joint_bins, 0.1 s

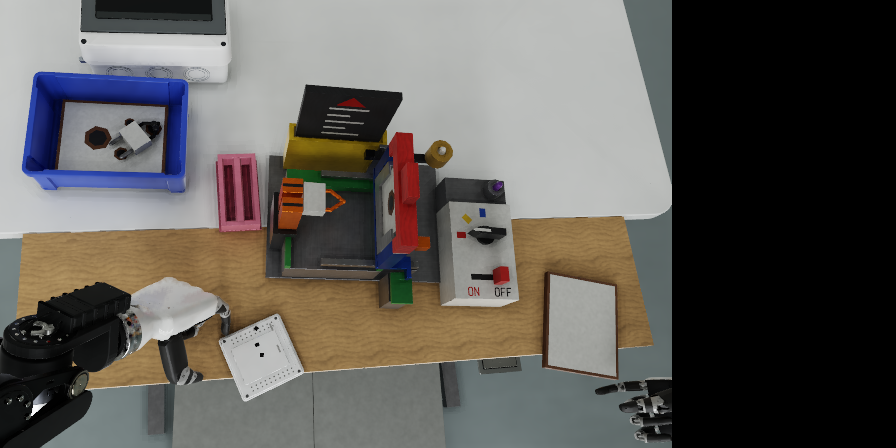R joints 23 -59 -13 64 16 38 -14, 138 -325 8, 46 89 1, 30 -14 -94, 60, tips -115 104 153, -126 182 162, -106 114 121, -122 112 104, -143 110 95. L joints -37 50 6 -87 90 6 -9, 214 230 20, -53 -55 -64, 83 -47 -29, 59, tips 47 100 186, 50 191 196, 52 125 145, 71 129 131, 93 133 126. Camera 153 203 774, 29 -17 -94, -4 -98 17

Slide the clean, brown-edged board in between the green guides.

125 131 128 126 144 129 120 179 128 128 128 128 128 128 128 128 128 128 128 128 128 128 128 128 128 128 128 128 128 128 171 128 128 128 128 128 128 128 128 128 128 128 128 128 128 128
